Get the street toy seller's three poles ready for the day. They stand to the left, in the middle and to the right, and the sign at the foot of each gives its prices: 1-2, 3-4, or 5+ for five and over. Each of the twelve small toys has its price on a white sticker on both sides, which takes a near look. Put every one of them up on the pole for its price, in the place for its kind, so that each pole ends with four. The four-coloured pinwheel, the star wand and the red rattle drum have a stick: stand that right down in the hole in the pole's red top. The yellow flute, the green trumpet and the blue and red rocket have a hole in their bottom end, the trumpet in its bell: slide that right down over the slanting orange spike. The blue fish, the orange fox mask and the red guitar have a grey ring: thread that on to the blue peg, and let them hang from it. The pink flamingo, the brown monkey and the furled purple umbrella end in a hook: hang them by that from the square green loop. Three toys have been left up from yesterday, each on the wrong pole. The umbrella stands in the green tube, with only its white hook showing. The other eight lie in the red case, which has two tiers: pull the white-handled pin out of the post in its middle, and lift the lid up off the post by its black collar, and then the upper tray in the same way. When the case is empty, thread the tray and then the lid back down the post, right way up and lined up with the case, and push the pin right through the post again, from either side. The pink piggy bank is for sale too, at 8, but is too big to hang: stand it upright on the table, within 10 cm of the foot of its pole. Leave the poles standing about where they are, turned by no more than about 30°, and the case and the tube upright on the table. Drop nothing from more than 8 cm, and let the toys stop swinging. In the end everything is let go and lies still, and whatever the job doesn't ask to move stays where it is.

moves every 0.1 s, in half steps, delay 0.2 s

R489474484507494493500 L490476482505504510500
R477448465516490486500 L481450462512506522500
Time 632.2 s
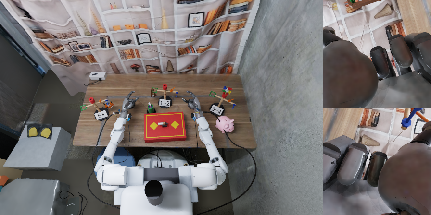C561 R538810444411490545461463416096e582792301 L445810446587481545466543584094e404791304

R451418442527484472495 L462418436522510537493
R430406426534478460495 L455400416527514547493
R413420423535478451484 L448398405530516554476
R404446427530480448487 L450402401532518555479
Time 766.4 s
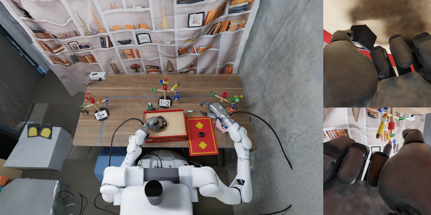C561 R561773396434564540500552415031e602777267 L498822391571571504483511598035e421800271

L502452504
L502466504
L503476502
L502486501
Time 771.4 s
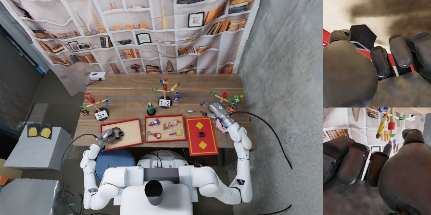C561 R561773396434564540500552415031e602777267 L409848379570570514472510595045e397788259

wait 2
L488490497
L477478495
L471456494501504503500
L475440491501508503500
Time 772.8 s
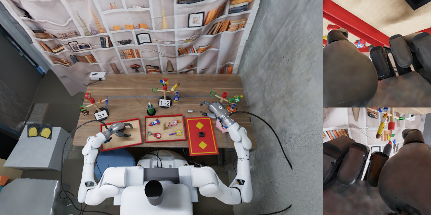C561 R561773396434564540500552415031e602777267 L435831378560579487513506599054e390785269

L639512503504548512506
L640522502504548512500
L623524506504542509500
L608524503503536507500
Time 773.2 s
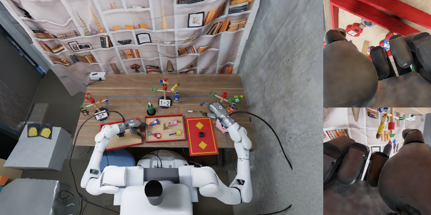C561 R561773396434564540500552415031e602777267 L462833379547584472543506590061e391786286

L573518503503524507500
L550512503502514504500
L522506502501506503500
L510502499
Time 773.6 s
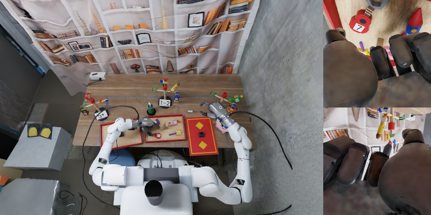C561 R561773396434564540500552415031e602777267 L479837380535587466561507579062e398789301

hold
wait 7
L505520496499502497500
L510538492
L506536490
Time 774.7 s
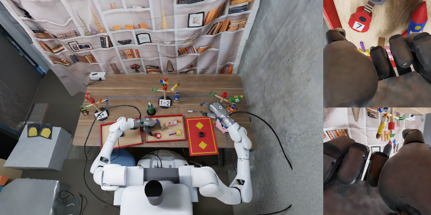C561 R561773396434564540500552415031e602777267 L482838380534587465563507578062e400789303

L506528490
L505528491
L506528490
L505522491
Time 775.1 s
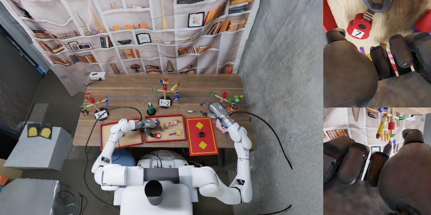C561 R561773396434564540500552415031e602777267 L483844379534587465563506577062e401790303

L501512494
L501512494
L501514494
L502518492
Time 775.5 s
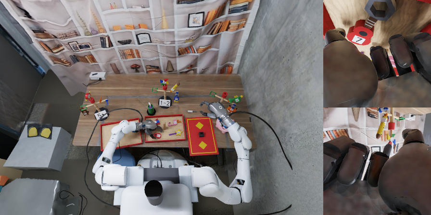C561 R561773396434564540500552415031e602777267 L484847378534587465563506577062e402791303

L501512494
L505506496498500499485
L507502497500500500485
L507502497500500500460
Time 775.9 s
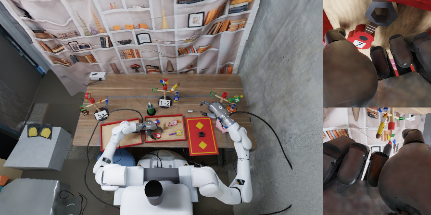C561 R561773396434564540500552415031e602777267 L484850377534587464563507577059e403791302

L501502498500500500460
L499502497500500500461
L499502497500500500461
L499502497498500499461
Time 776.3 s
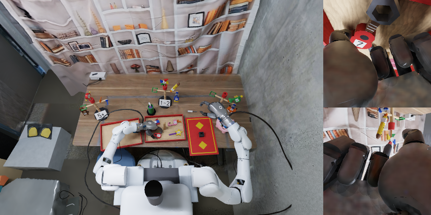C561 R561773396434564540500552415031e602777267 L485850377534587465563506577043e403791302

hold
hold
hold
hold
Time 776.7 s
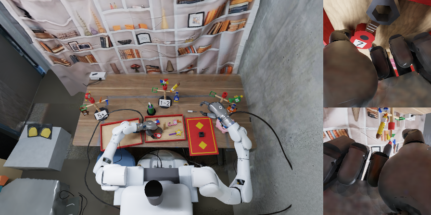C561 R561773396434564540500552415031e602777267 L485850377535587464563506577043e403791302

L500484500
L500468500
L501438503
L497418505
L499430506
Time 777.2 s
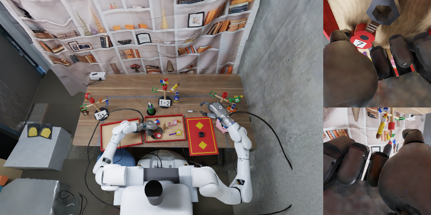C561 R561773396434564540500552415031e602777267 L485846376534586463563508577043e403791302

L499452506
L499478502
L498488503
L496496502
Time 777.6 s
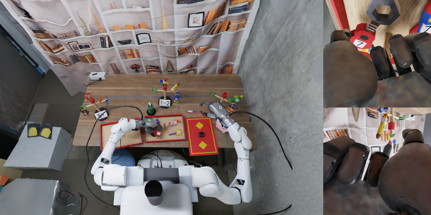C561 R561773396434564540500552415031e602777267 L485835376534587464563507577043e401790301

L496496502
L498496503
L498496503
L499496502
L499496502
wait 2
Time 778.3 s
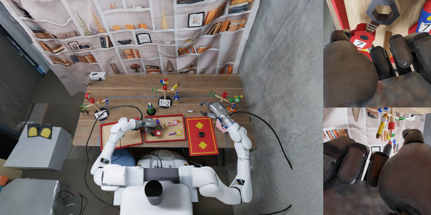C561 R561773396434564540500552415031e602777267 L485834376535587464563507577043e400790301

hold
L479498511510502511490
L457494520518504520490
L429488536529508532490
L412484544538512542490
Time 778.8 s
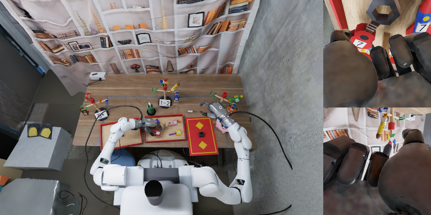C561 R561773396434564540500552415031e602777267 L482835377530589467564507577043e399789301

L404480549543514545490
L405480547542514542490
L405480547543516541490
L402482548540516541490
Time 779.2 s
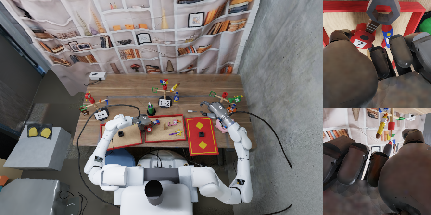C561 R561773396434564540500552415031e602777267 L464833386501600490567507573043e391783302

L401482547540518541490
L399484546539520543490
L397484545538522542490e459454486
L394486545533524542490e458450484
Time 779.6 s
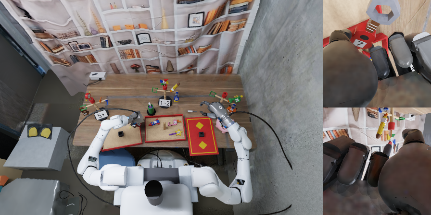C561 R561773396434564540500552415031e602777267 L444830396472594521574507567043e384776301

L386486547531526545490
L385486549529526544490
L385486549525526544490
L382488550522526544490
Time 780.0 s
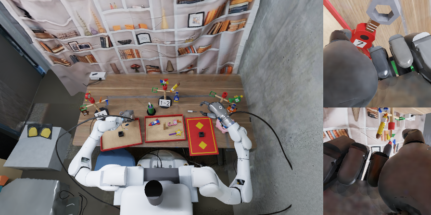C561 R561773396434564540500552415031e602777267 L421826407452572549581516556043e376767298

L396492544515524537490
L406500534508520533490
L436500524505512522490
L457500516503506514490
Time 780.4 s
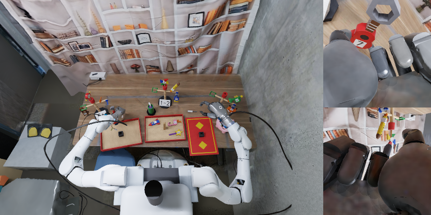C561 R561773396434564540500552415031e602777267 L399823417445549568584532544043e371756297

L481502507500504504490e503510502
L489502503e504512500
hold
hold
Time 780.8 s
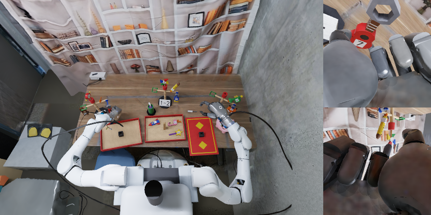C561 R561773396434564540500552415031e602777267 L392822420445543572583539540043e370754297

hold
L495502509
L491504518
L490502524
L490502524
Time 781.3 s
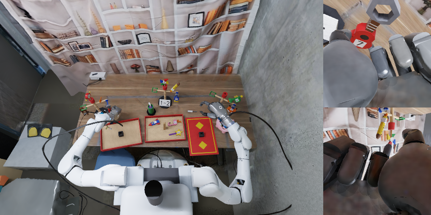C561 R561773396434564540500552415031e602777267 L391823421445543572583538541043e370755298

L491504525e513520517
L491506523e512522515
L496506518
L495500511
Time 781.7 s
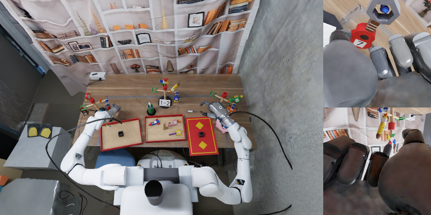C561 R561773396434564540500552415031e602777267 L389823426445543572583539540043e372757301

L498504508
L496508510
L496508514
L496508514
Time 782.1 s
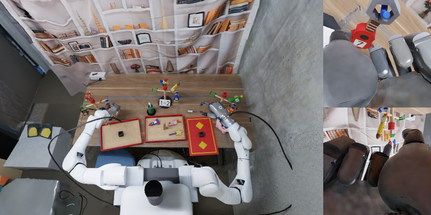C561 R561773396434564540500552415031e602777267 L388824428445543571583539541043e373759303

L499506509
L500502504
hold
hold
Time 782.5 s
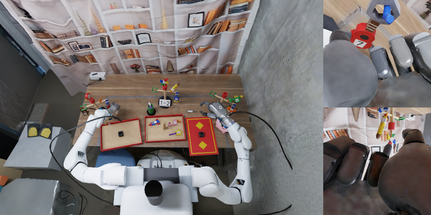C561 R561773396434564540500552415031e602777267 L388825430445543571583538541043e374760304

hold
hold
L502498501502500501518
L501496503502500501518
L501496503500500500516
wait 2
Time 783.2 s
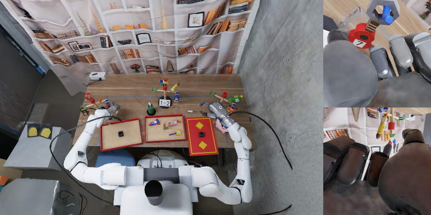C561 R561773396434564540500552415031e602777267 L388825430445543572583539541053e374760304

L499504497
L499504497
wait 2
L508496486
L518488474
L537472455499498494500
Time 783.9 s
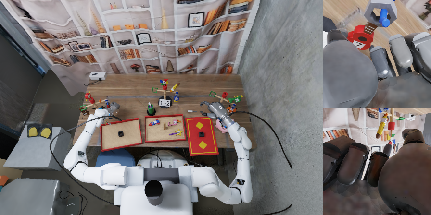C561 R561773396434564540500552415031e602777267 L388824430445543571583538541054e374759304

L547460442498496492500
L555462433492490471500
L558466432484484453500
L553464444480478448500
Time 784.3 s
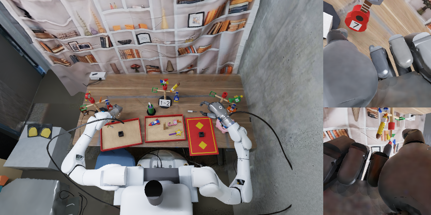C561 R561773396434564540500552415031e602777267 L397821420446550568584533542054e372759299

L555460452479476450500
L554460465477474453500
L551460475478474456500e503502511
L553458486479472459500e493484512
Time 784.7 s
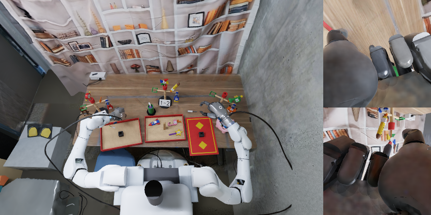C561 R561773396434564540500552415031e602777267 L410816406461577550585510551054e374763296

L550466488475472464500
L564468492471470463500
L570464501469466462500
L577466508466464463496
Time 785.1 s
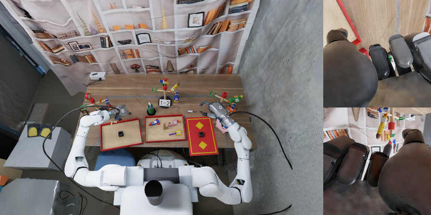C561 R561773396434564540500552415031e602777267 L424808402480594529575495566054e375764299

L583468514467462466500
L588470521469458469500
L593472524470456472500
L593482524473454476500
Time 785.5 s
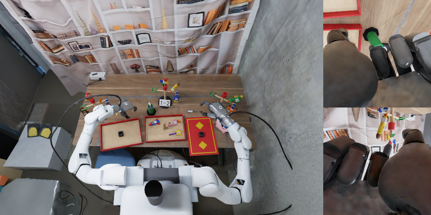C561 R561773396434564540500552415031e602777267 L438802404502600503551497586053e378767304

L592490526475454480500
L584510519481452486495e544530532
L578524515486450489495e543526526
L569552498491446495500
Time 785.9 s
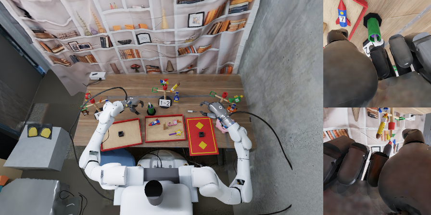C561 R561773396434564540500552415031e602777267 L455800410519597488518509598052e388776311

L569572484494446499500
L564602457500448500500
L556622443505448503500e570560463
L542624432507460504500e567556445
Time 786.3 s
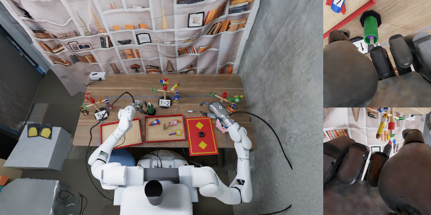C561 R561773396434564540500552415031e602777267 L464810412526596495476511596048e399784312

L533612436507470504500
L515582453505480503500
L509558466501488503500e551532440
L499524486502494501500e534520460
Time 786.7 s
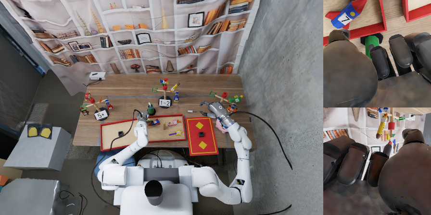C561 R561773396434564540500552415031e602777267 L471831403523597509450504586048e411795303

L498512492
L492502502
L493498503
L496498502
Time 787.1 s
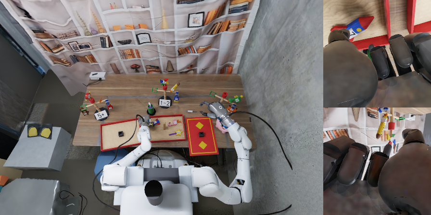C561 R561773396434564540500552415031e602777267 L472836399522597510447503585048e417798296

L496500502
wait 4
L502522501
L505540503499498502500
L507538497e531512472
L509530496e532512468
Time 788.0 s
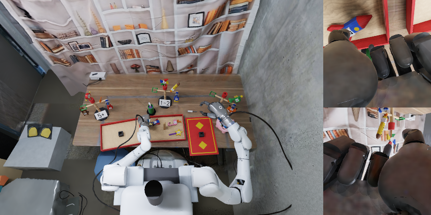C561 R561773396434564540500552415031e602777267 L471838401522597511446502584048e417798295

L504530498
L503530499
L504522500
L506512499
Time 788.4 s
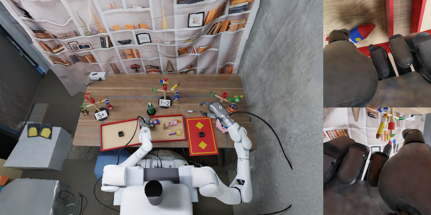C561 R561773396434564540500552415031e602777267 L472844401521597511446502584048e422800291

L504510498e515504483
L506512499e518506483
L504516498
L503512499
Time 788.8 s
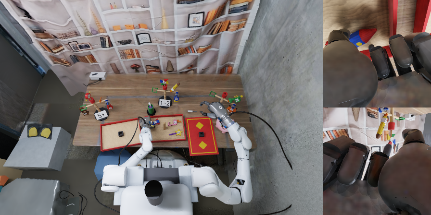C561 R561773396434564540500552415031e602777267 L473847401521597511446502584048e423801290

L505504503501500498483
L506500506501500498483
L505500503500500500464
L506500501500500500472
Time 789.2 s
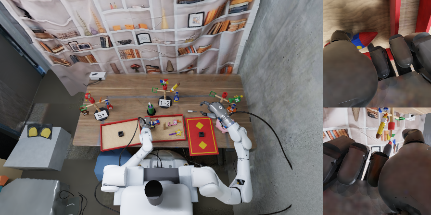C561 R561773396434564540500552415031e602777267 L473849401521597511446502584033e425801289

L504498500500500500479
L506498499500502500479
L506498499500502500479
L506498499
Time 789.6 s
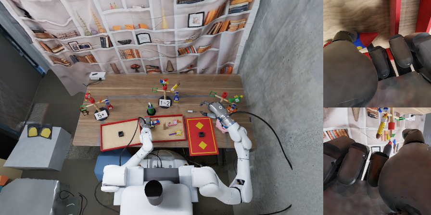C561 R561773396434564540500552415031e602777267 L473849402521597511446502584024e425801289

L504498500
hold
hold
hold
hold
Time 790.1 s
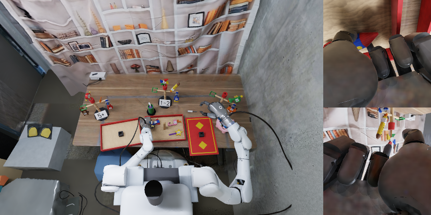C561 R561773396434564540500552415031e602777267 L473849401521597511446502584024e425801289

L500482500
L500468500
L498440503
L499422502
L501432506
L502454504e509500505
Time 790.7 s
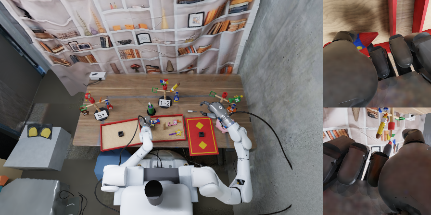C561 R561773396434564540500552415031e602777267 L473841401521597510446503584024e424801291

L498482499e510502495
L498494499
hold
hold
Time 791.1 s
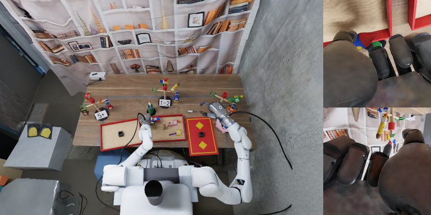C561 R561773396434564540500552415031e602777267 L474833401521597511447502585024e424800293

hold
L480480509504506509490
L461458518508514521490
L428428533514524539490
L413412538516530550490
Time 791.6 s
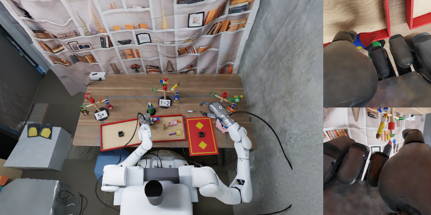C561 R561773396434564540500552415031e602777267 L471831402517598511449499586024e421799294

L404404544516530554490
L407406544512528557490
L406412543509524557490e424444540
L406414543508522559490e432442533
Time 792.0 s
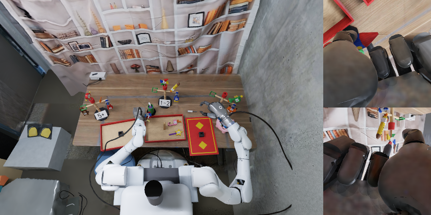C561 R561773396434564540500552415031e602777267 L455816408486597519472478593024e405792301

L407422541504518561490
L406422543502516562490
L408426542500512561490
L407430541499508563490
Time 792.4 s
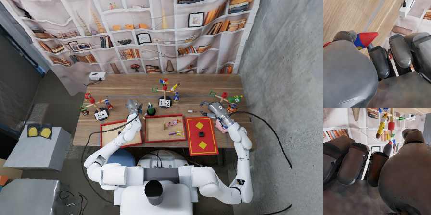C561 R561773396434564540500552415031e602777267 L437801416450583527499469595024e391780308

L407438541496504563490
L405444540493502564490
L405448540493498564490
L405452540492494563490
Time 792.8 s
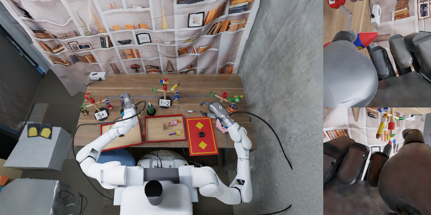C561 R561773396434564540500552415031e602777267 L419788423421554529518475595024e384768315

L405460540487490563490
L405462540486486562490e516488536
L418470534488486554490e522498533
L431482528488486542490
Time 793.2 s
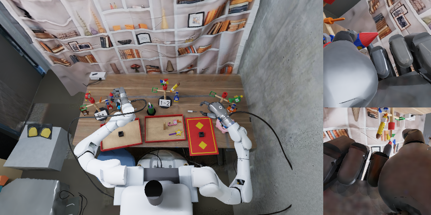C561 R561773396434564540500552415031e602777267 L400778431404515522521491597024e383762322

L451490522491488530490
L469492516495492520490
L487498506498498508490
L494500501e506508499
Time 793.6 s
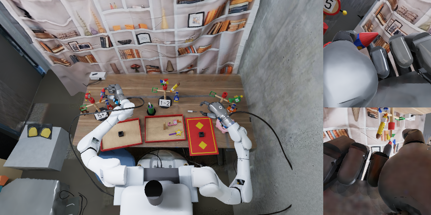C561 R561773396434564540500552415031e602777267 L388774436401490514514503599024e387761327

Le506510499
hold
hold
hold
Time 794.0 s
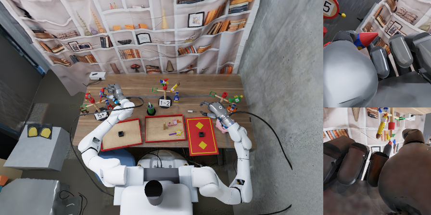C561 R561773396434564540500552415031e602777267 L386774437402488513513504599024e387762328

hold
L497504501502504501490
L496508500504508505490
L493512496502506504490
L496516495
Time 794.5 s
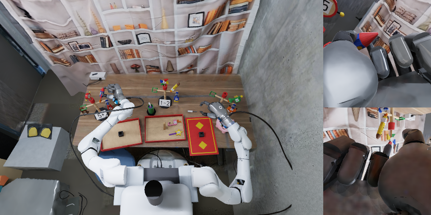C561 R561773396434564540500552415031e602777267 L386774437402487515515503599024e387762327

L497510498e506520490
L495508497e509524489
L495512497
L493508496
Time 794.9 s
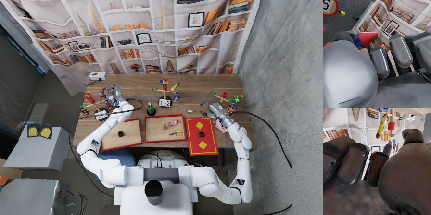C561 R561773396434564540500552415031e602777267 L386776437403486517517502598024e386763324

L494508499
L494508499
L494504499e509516494
L494504499e508516495
